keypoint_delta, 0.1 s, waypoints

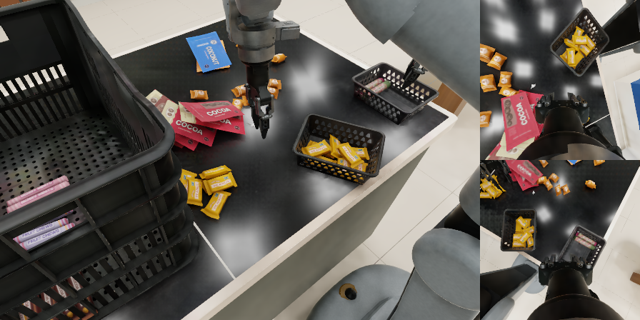R 416 489 678, -19 98 8, 39 1 92, 43. L 49 546 561, 8 98 -19, 31 -21 -93, 45. Camera 626, 0 76 65, 100 0 0

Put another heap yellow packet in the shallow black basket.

R500500499498500498502499506 L394520473495475455486499454
